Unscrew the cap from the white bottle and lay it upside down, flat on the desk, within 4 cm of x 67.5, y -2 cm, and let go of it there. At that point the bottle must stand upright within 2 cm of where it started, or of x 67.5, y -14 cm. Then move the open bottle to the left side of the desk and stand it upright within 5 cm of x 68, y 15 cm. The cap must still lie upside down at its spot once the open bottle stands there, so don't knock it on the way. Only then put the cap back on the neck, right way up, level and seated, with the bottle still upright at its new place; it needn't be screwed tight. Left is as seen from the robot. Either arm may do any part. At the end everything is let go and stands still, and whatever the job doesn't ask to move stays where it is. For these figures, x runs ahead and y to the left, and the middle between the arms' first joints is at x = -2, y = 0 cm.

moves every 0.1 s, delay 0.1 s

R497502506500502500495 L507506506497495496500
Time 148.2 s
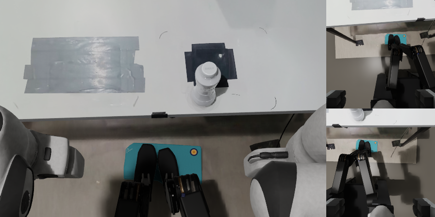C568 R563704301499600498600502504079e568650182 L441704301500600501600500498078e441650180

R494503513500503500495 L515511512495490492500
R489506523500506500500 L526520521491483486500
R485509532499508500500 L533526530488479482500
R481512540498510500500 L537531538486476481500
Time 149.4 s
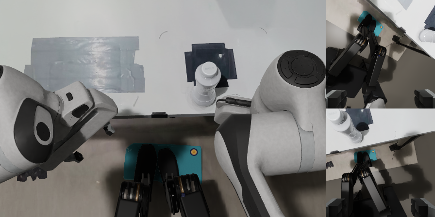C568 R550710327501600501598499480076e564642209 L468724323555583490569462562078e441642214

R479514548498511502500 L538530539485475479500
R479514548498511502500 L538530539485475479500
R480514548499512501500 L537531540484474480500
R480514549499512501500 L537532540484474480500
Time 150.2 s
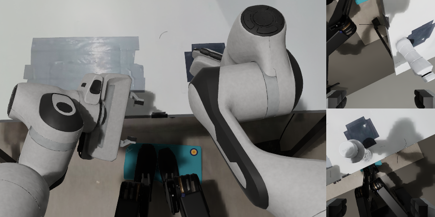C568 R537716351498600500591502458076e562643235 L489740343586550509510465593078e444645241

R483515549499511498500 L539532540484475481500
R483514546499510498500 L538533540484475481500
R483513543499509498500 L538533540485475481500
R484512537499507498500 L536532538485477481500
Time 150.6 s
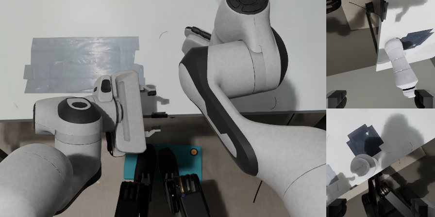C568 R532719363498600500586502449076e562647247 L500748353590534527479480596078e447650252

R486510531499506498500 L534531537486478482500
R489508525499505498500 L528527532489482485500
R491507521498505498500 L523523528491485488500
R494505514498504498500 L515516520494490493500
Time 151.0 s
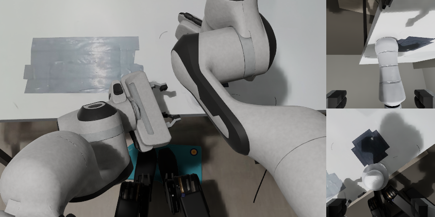C568 R529722371498600501583502444076e561650255 L508755362589522541459496591078e450655261

R496504509498502498500 L508510513496494496500
R498504505498501498500 L504506509498497499500
R499503503498501497500 L502504506498497499500
R499503502498501497500 L502503505498497499500
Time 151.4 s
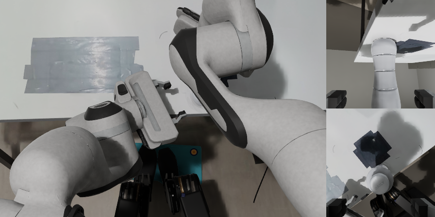C568 R528722372498600501582502443076e560651258 L510757364588520543456498590078e451657265

R499503502498501497500 L502504505498498499500
R498503502 L503504504
R499503503 L503504503
R500502502 L503503502
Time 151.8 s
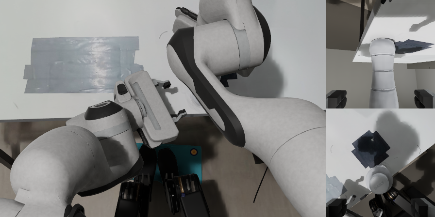C568 R528722373500600499582500442076e560652259 L510757365587520544455500589078e451657265

L502502501
hold
hold
hold
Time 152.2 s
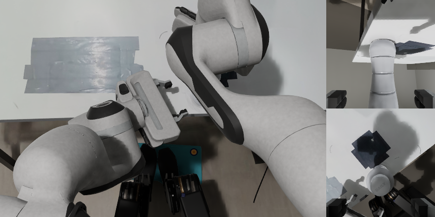C568 R528723373500600499582499442076e560652260 L511758365587520544455500589078e452659266

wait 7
R501509499 L509504506
R502519500 L520509513
R502528501 L532514519
R502534503 L541518524
R501534505 L540519524
R500532505 L536517523
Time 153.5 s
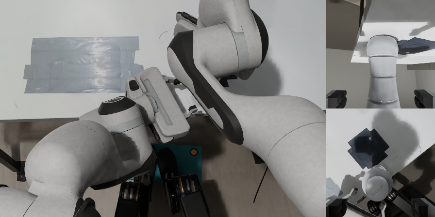C568 R529729373501600497582498442076e560653261 L520761370587521544455500589078e455662270

R500527505 L528514519
R499522504 L522510517
R499518503 L517507514
R499516503 L514505511
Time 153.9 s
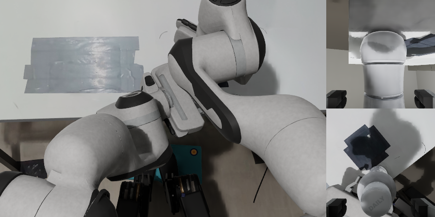C568 R529736373501600497582498442076e560654262 L527764374587521544455500589078e458667274

R499512503 L509504508
R499510503 L506503506
R499508503 L503503504
R499507504 L502502503
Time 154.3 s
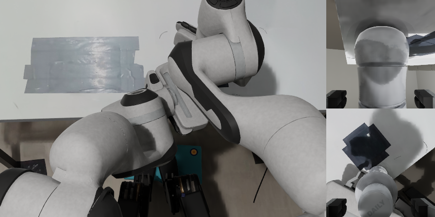C568 R529737373501600497582498442076e560654263 L529764375587521544455500589078e459669275

R499506504502500500495 L502502503499499499495
R499506504502500500495 L502502503499499499495
R499506503502500500491 L502502502500500499491
R499505501501501501491 L502502502500500500491
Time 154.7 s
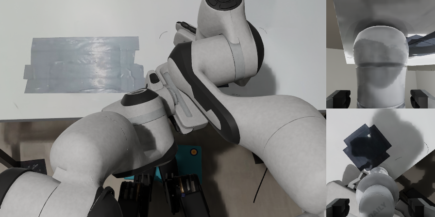C568 R529738374501600499582499443068e560654263 L529764376587520545454501589069e459669276

R500503500500501500491 L501501501500500500495
R500500500500500500491 L500500501500500500491
R500498500500500500495 L500500500500500500495
R500498500500500500491 L499500500500500500491
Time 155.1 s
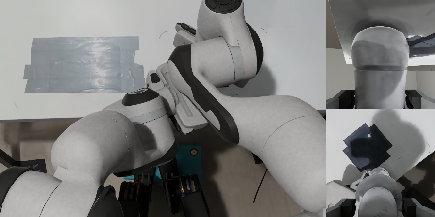C568 R529739374501600499582499442043e560655263 L530765376587520544454501589052e459669276

R500498500500500500491 L499500499500500500491
R500498500500500500491 L499500499500500500495
R500498500500500500491 L499500500500500500491
R500498500500500500491 L499500500500500500495
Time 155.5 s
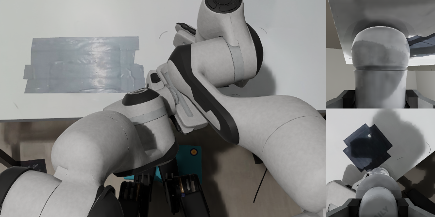C568 R529739374501600499582499442039e560655263 L530765376587520545454501589051e459670276

R500498500500500500495 L499500500500500500495
R500498500500500500495 L499500500500500500495
R500498500500490500495 L499500500500500500506
R500498500500480500506 L499500500
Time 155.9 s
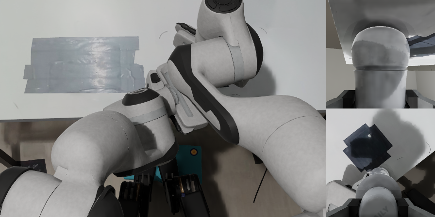C568 R529739374501600499582499443039e560655263 L530765376587520545454501589051e459670276

R500498500500460501500 L499500500
R500498500499445501500 L499500499
R500498500499433501500
R500499500499428501500
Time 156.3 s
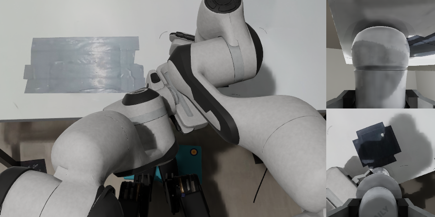C568 R529739374501600499599499487039e560655263 L530765376587520545454501589051e459670276

R500498500499426501500
R500498499499426501500
R500496499499433501500
R500495499499440501500
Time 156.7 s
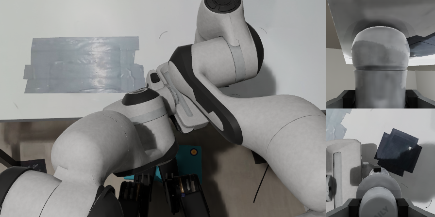C568 R529738374501600500581499558039e562655264 L530765376587520545454501589051e459670276

R501493499499455501500
R501491499499468500500
R501477499498481500500
R501464499498489501500
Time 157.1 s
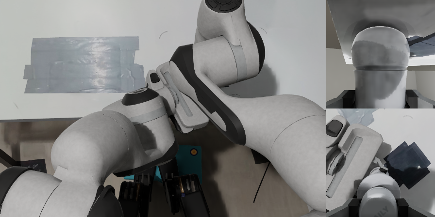C568 R529737374501600500554499584039e563654263 L530765376587520545454501589051e459670276

R498454498495498508500
R495450497492504515500
R492457496488508522500
R492466497486510525500
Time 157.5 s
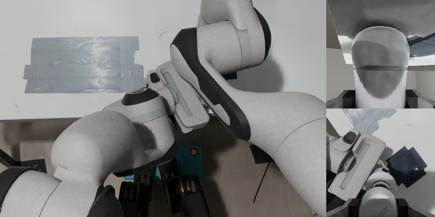C568 R528724374493600496556508582039e564654262 L530765376587520545454501589051e459670276

R491473498485510527500 L500499499500500500527
R489478500485511528500 L500499498500500500527
R486480502485511529500 L489496493500500500518
R485480503485512529500 L478492490
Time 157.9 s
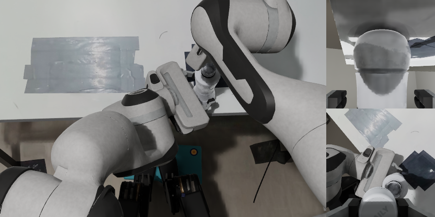C568 R527715372468594485562533572039e566654263 L529766375587521545454501589078e459669276

R484480503484512529500 L462483483501501499500
R484480503484513529500 L448475477
R483480503484513529500 L446459478503506499500
R484481503485513529500 L448447480503509498500
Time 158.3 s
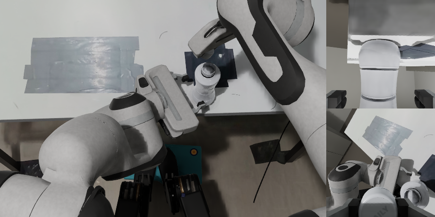C568 R523711372443579479559558556039e570656266 L518763372587519545454502589078e454665273

R484482502485513529500 L459435487502512496500
R484483501485513528500 L469430493502514496500
R484485499485513528500 L476429498501515495500
R484486498485513528500 L480430501501516495500
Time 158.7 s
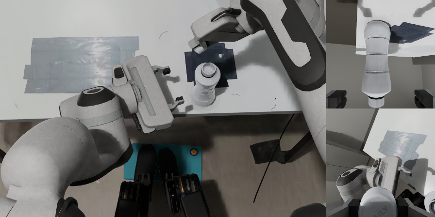C568 R518706374422558479548579538039e573657267 L507744370593513534465501594078e448657265

R484487497485513529500 L480432504501516496500
R484488498485514528500 L480432507501516496500
R485490498486514528500 L479433509501516496500
R485490499486515527500 L479434509501516496500
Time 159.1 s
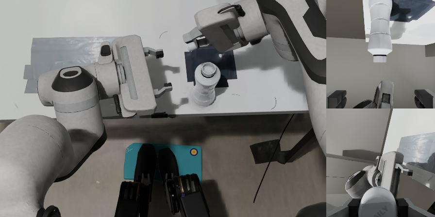C568 R513703373407532483529594520039e575657267 L502723371598505520480501598078e444654261

R486491499487514525500 L481441509501514497500
R488492499488514523500 L483447508501513498500
R491492498490512518500 L487459507501511500500
R494492498492510515500 L490467506500509500500
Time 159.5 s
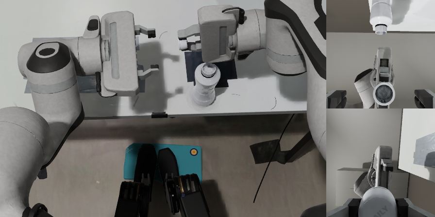C568 R509703373401509492508600504039e576657266 L497706372600498508492500600078e441654260

R498492498496507510500 L494481505500507502500
R500492498498506506500 L496492504499505502500
R502491498500505504500 L497499504499504503500
R502491498500504503500 L497502504499503503500
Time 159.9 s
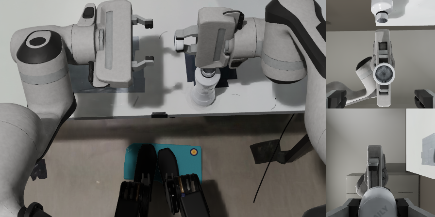C568 R508703373400502495502600500039e576657266 L496701373600497504496500600078e441654260

R502492498500504503500 L497502504499503503500
R501492498500504503500 L497502504499503503500
R501494498501503502500 L498501505500502502500
R501497498 L499501504
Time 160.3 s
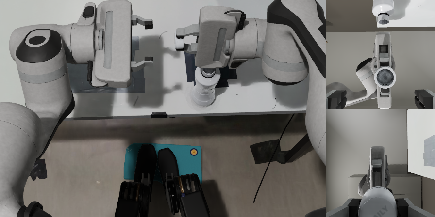C568 R508701373400500497500600499039e576656265 L495701373600499502498500600078e440654261

L500501503
hold
hold
hold
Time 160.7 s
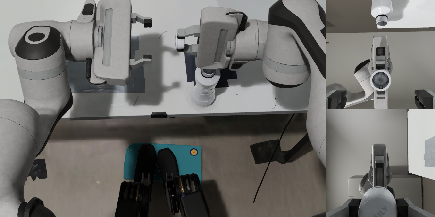C568 R508701372400500498500600500039e576655264 L495701374600499502498500600078e440655262

hold
hold
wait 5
L510499499
L519499499
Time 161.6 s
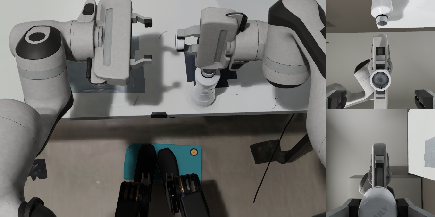C568 R508701372400500498500600500039e576655264 L495701374600499501499500600078e441655262

L526499500
L530499502
L528498503
L525498504499497499500
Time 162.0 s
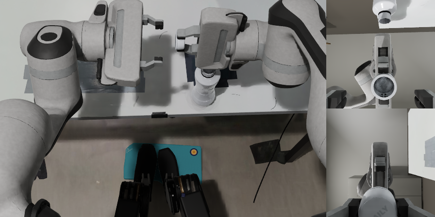C568 R508701372400500498500600500039e576655264 L503702373600501499501499600078e443655262

L520497505499497498500
L516497506499496498500
L513497507499496497500
L512497507499496497500
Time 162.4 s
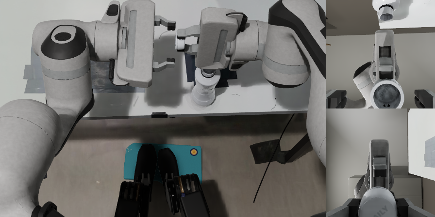C568 R508701373400500498500600500039e576655264 L508702372600502499501499600078e444655262

L509497507499497497495
L507497507499497497495
L504497508499497497491
L503498508499496497491
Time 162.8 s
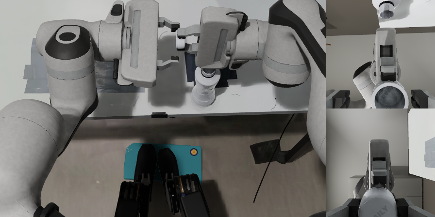C568 R508701373400500498500600500039e576655264 L510702372600502499501499600069e445655262

L503498508499496497495
L503498507499497497491
L503499505499498498491
L502501504500498498491
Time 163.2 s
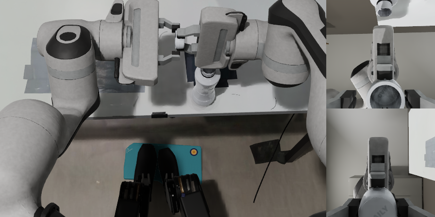C568 R508700372400500498500600500039e576655264 L510701374600501502498500600043e445655262

L502501500500500499491
L500500500500500499491
L498500500500500500491
L498500499500500500495
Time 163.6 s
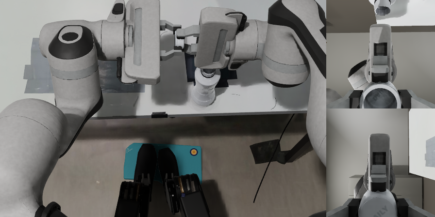C568 R508701372400499498499600500039e576656264 L511701374600500502498500600039e445655263

L498500499500500500495
R501500501500500499521 L498500499500500500495
R502500501500500499521 L498500499501500500506
R513500500499500499534 L485505502502502506500
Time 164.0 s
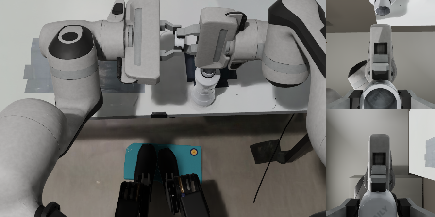C568 R508700373400500498500600501057e576656264 L510701374600500502498501600039e444655263

R524500497499500500520 L472510504503503513500
R540503494502499499514 L469522508505506523500
R553505490504499499500 L470530512507507529500
R557511485512498496500 L484539515507508533500
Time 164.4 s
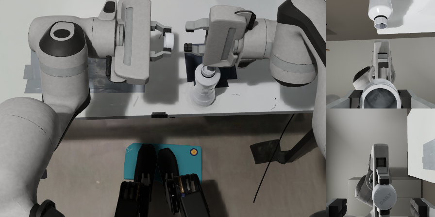C568 R517701375400500501500600502075e578656264 L502706375599516499502496600039e444656263

R556517482518499494500 L498546518507508534500
R544522480522499492500 L508550519507508535500
R533525478523499492500 L513552520507508535500
R524525476524498491500 L512551520508508536500
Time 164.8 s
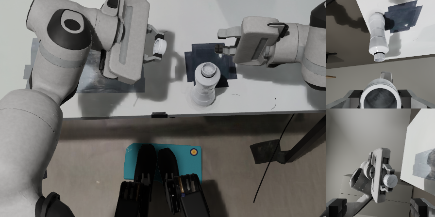C568 R533707374400505504506597523075e582656263 L501720379588547494512492599039e446659267

R520525476524499491500 L509550521508508536500
R519524476524500490500 L507548521508507536500
R520525477524501490500 L505548522508507536500
R521525477524501489500 L505547522509507535500
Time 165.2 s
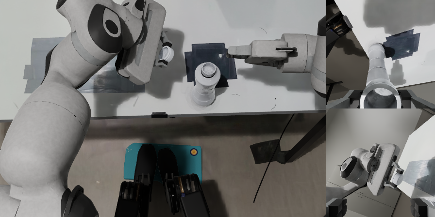C568 R539715372401510507512587547075e583656262 L504736383566575491523492597039e453664272

R522525477524501489500 L505547523509507535500
R522524477525501489500 L505547523509507536500
R522524477525502489500 L506546524510508536500
R522524477525502489500 L506547524510507534500
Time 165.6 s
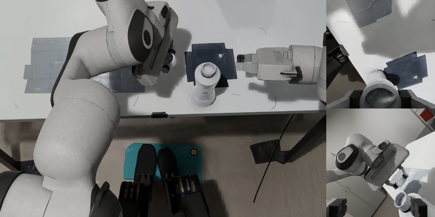C568 R545723370402515513520570568075e584655261 L505751386536593492533496594039e461671277

R521524477524502489500 L506547523510507532500
R521523477524502490500 L504545521509505527500
R520523478524502490500 L502543519508504522500
R519523480524502491500 L500535517506503516500
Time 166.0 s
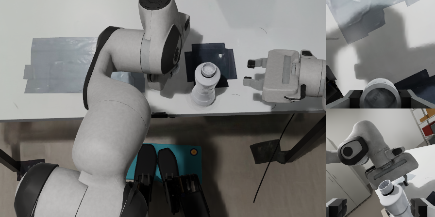C568 R552732368404520520527548583075e585654260 L507767390511599495539500592039e469680281

R517524481525503491500 L498529515506502512500
R513527484525503492500 L497520513505502509500
R509531486525503492500 L498515511505501507500
R499539491523503494500 L499510509505501506500
